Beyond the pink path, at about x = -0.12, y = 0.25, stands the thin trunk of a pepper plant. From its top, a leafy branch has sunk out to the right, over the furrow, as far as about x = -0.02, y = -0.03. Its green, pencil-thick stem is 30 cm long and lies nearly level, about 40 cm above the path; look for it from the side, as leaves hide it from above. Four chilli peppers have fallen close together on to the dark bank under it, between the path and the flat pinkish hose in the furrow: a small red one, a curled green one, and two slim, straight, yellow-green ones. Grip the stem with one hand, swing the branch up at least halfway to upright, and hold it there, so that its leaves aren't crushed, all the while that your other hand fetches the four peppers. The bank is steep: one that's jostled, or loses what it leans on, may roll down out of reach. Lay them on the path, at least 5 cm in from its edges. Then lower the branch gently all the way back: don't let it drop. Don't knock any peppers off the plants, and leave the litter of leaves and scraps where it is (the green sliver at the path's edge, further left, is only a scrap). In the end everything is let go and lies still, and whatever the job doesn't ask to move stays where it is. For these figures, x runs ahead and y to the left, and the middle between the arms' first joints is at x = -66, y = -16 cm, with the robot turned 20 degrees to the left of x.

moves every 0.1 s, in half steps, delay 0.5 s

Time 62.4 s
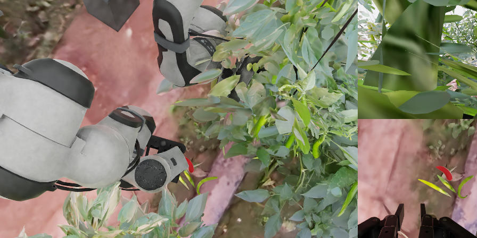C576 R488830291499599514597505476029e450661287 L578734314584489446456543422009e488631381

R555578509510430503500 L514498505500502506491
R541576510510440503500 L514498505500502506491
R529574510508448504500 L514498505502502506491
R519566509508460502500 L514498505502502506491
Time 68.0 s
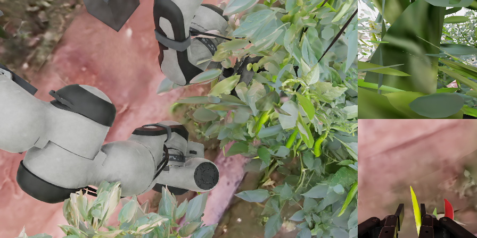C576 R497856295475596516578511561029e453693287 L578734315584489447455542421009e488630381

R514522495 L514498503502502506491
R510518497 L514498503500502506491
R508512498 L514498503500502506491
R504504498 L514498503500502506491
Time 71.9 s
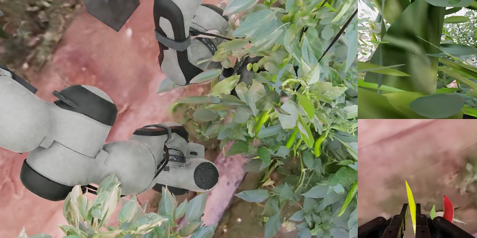C576 R499860294477596514578510562011e453697288 L578734315584489447455541421009e488630381

L514498503
L514498503
R502484498 L514498503502502506491
R506472496500500500496 L514498503
R502440494498506502496 L514498503
R498410494496512502496 L514498503
R470404498492532506496 L514498503
R440408503486552509497 L514498503
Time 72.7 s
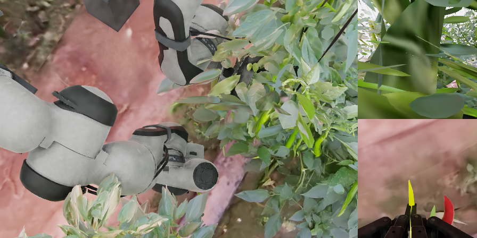C576 R499861294477596514578509562004e453697288 L578734315584489447455541421009e488630381

R412424507483564511497 L514498503
R396438506481570513497 L514498503
R390452506479572513497 L514498503
R392460504477574515497 L514498503
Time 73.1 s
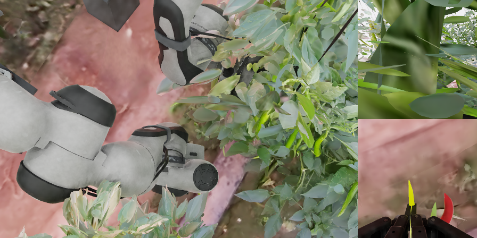C576 R499855293477596515580510560003e453692287 L578734315584489447455541421009e488630381

R396466504477574513497 L514498503
R400470505477574513497 L514498503
R402474503477574513497 L514498503
R402476503477574513497 L514500503
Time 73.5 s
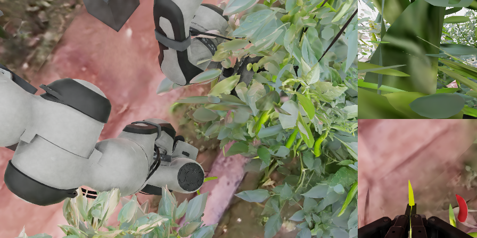C576 R487847294477596517593517532003e453680286 L578734315584489447455541421009e488630381

R404478501477572513497 L514500503
R406480501477572513497 L514498503
R418494500479560511497 L514500503
R428506500480550509497 L514500503
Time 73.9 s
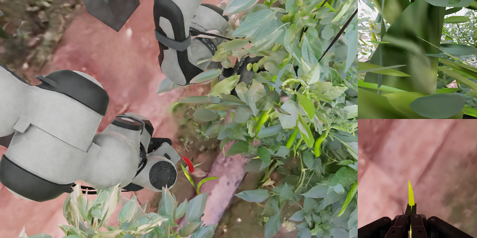C576 R470845296476596517597525494003e453673287 L578734315584489447455541421009e488630381

R450520497486532505497 L514500503
R468532496490518503497 L514500503
R484538495492510500497 L514500503
R492538492494506500497 L514500503
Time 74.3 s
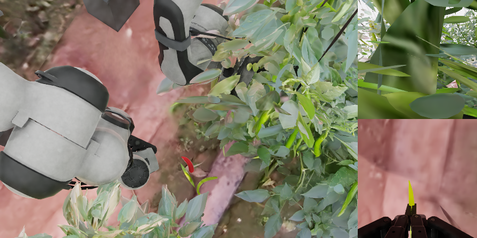C576 R454844297476595518586530458003e453672288 L578734315584489447455541421009e488630381

R501534490494504498497 L514500503
R507530488494504498497 L514498503
R513526487496504498497 L514500503
R515524487 L514500503
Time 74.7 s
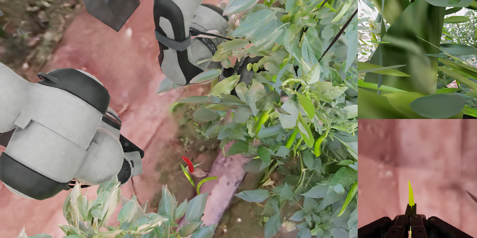C576 R444846298475595517577530444003e454673288 L578734315584489447455541421009e488630381

R517520487 L514500503
R517518487 L514500503
R517516487496504498524 L514500503
R517516487496504498525 L514500503
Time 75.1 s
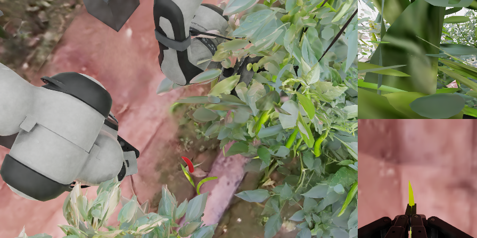C576 R440849299475595516577530444003e454677287 L578734315584489447455541421009e488630381

R517516487496504498522 L514500503
R515514489496502498512 L514500503
R510512493 L514500503
R504508498 L514500503
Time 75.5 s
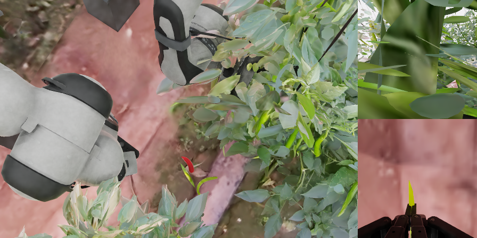C576 R440850299475595516577530443004e454678287 L578734315584489447455541421009e488630381

L514500503
L514500503
L514500503
R500496500 L514500503
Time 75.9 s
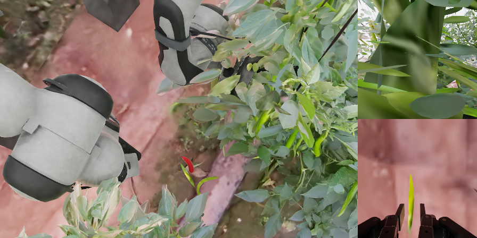C576 R442851297476596516576529442028e454679287 L578734315584489447455541421009e488630381

R500496500 L514500503
R500496500 L514500503
R500496500 L514500503
R500496500 L514500503
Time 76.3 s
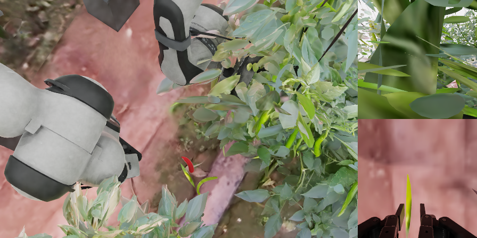C576 R442852297476596515576528442028e454680288 L578734315584489447455541421009e488630381

R500496500 L514500503
R500496500 L514500503
R500496500 L514500503
R500496500 L514500503
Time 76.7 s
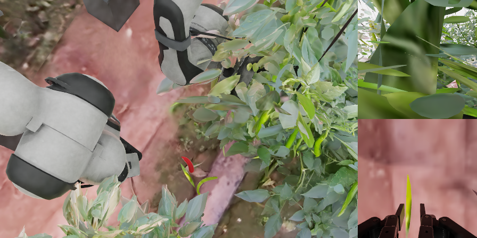C576 R443852297476596515576528442028e455680288 L578734315584489447455541421009e488630381

R500496500 L514500503
R500496500 L514500503
R500496500 L514500503
L514500503
L514500503
R498496500 L514500503
R496498502 L514500503
R496498502 L514500503
L514500503
L514500503
L514500503
L514500503
L514500503
R502482500 L514500503
R504464500 L514500503
R528446496504490498500 L514500503
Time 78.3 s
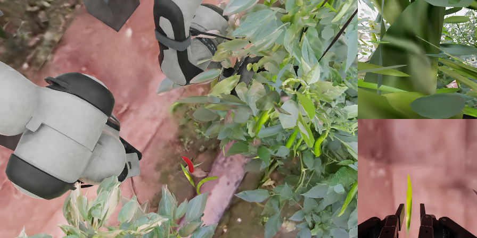C576 R442852297476596515577528442028e454679288 L578734315584489447455541421009e488630381

R552434493506480498500 L514500503
R593450487512460495500 L514500503
R627470485516442495500 L514500503
R653492484518432493500 L514500503
R667510483518426491500 L514500503
R671524483520424491500 L514500503
R671532483520424491500 L514500503
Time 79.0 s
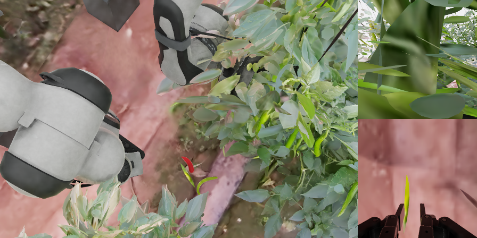C576 R447846296477596514580527446028e454674289 L578734315584489447455541421009e488630381

R673540483520426491500 L514500503
R673548483522426491500 L514500503
R665560483522428491500 L514500503
R657572485524428491500 L514500503
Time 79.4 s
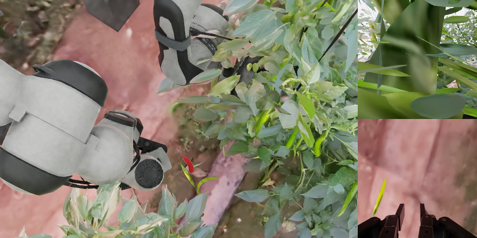C576 R468841292477596514594526477028e454669289 L578734315584489447455541421009e488630381

R624588493522440493500 L514500503
R592600501518450493500 L514500503
R562598507516464495500 L514500503
R543590510514472495500 L514500503
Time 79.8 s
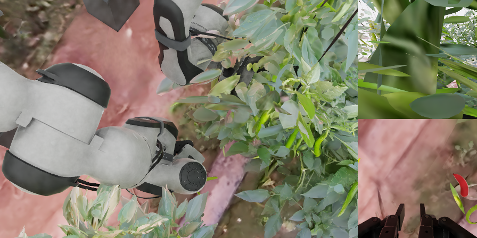C576 R493841289476596512596522516028e455675290 L578734315584489447455541421009e488630381

R533572510512480497500 L514500503
R529556510510484497500 L514500503
R525542513508488498500 L514500503
R521534515508490498500 L514500503
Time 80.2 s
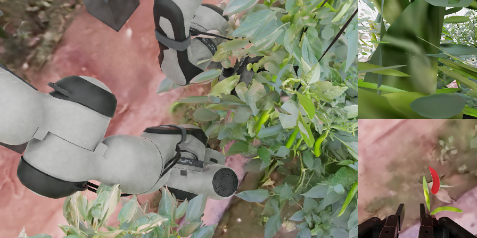C576 R510847286476596512588516545028e455689289 L578734315584489447455541421009e488630381

R515528517506492500500 L514500503
R511522517506494500500 L514500503
R509520518506494502500 L514500503
R509518520506496502500 L514500503
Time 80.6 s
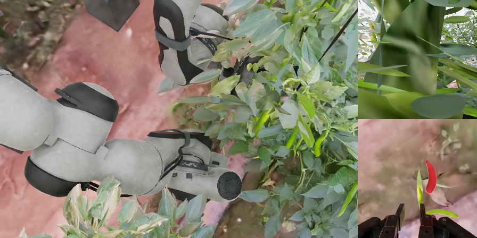C576 R513856285476596512583514554028e454700290 L578734315584489447455541421009e488630381

R507518520506496502500 L514500503
R509516516 L514500503
R510510507 L514500503
R510504501 L514500503
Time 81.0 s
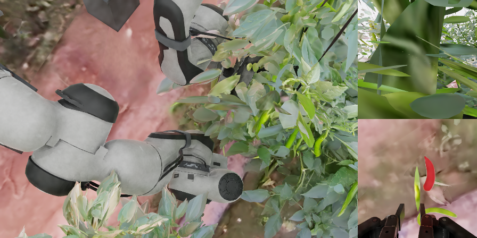C576 R514857285477597512582513556028e453703291 L578734315584489447455541421009e488630381

R508498500 L514500503
R506496500 L514500503
R502494500 L514500503
R500496502 L514500503
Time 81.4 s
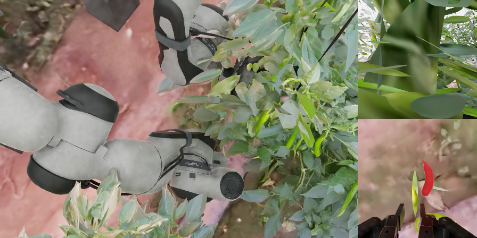C576 R514859287476596513581512558028e453706292 L578734315584489447455541421009e488630381

R498498502 L514500503
R496498502 L514500503
R496498502 L514500503
R496498500 L514500503
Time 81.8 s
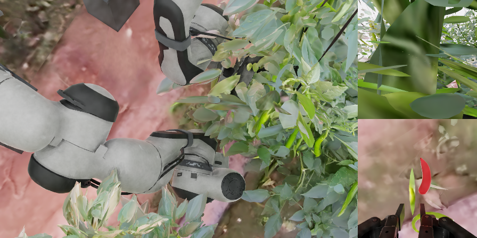C576 R515860287476596514581512558028e453707293 L578734315584489447455541421009e488630381

R496498500 L514500503
R496498500 L514500503
R496498500 L514500503
R496498500 L514500503
R496498500 L514500503
L514500503
L514500503
L514500503
R500496498 L514500503
R500496498 L514500503
R498508496 L514500503
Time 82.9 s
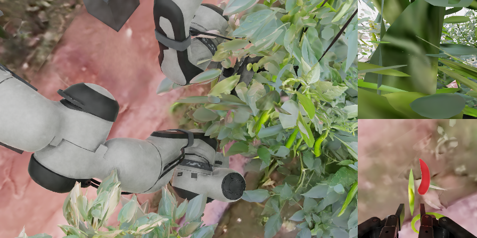C576 R515860287476596514581512558028e453707293 L578734315584489447455541421009e488630381

R494520494 L514500503
R490532495 L514500503
R490544495 L514500503
R492548496 L514500503
R498548496 L514500503
R504542496 L514500503
R508538494 L514500503
R512532493e495536524 L514500503
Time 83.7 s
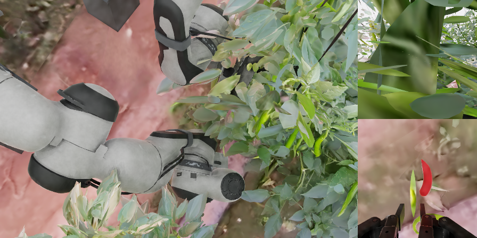C576 R514861287475596514581512558028e453708293 L578734315584489447455541421009e488630381

R514526495e497532522 L514500503
R514522493 L514500503
R516518495496498494500 L514500503
R514518495496498494500 L514500503
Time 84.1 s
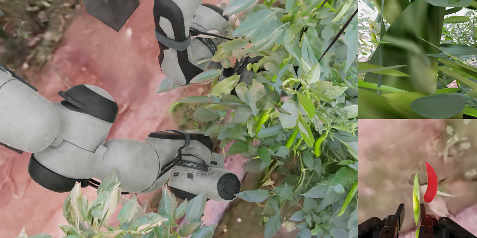C576 R511865288474596515581513557028e452711293 L578734315584489447455541421009e488630381

R512518493 L514500503
R514518493 L514500503
R514514493 L514500503
R510510495 L514500503
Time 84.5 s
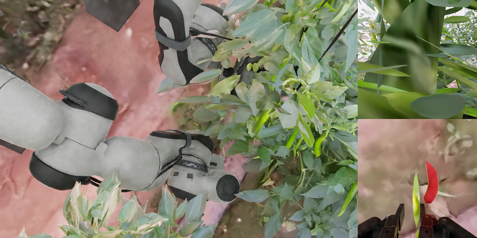C576 R511866288475595515581512557028e452712294 L578734315584489447455541421009e488630381

R506508498 L514500503
R502506498 L514500503
R500506500 L514500503
R498504500 L514500503
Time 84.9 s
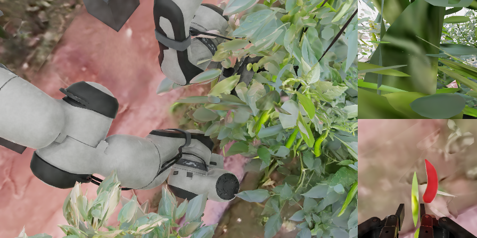C576 R512867288475596514581512558028e452713295 L578734315584489447455541421009e488630381

R498504500 L514500503
R498504502 L514500503
R496504502 L514500503
R498502502502500500472 L514500503
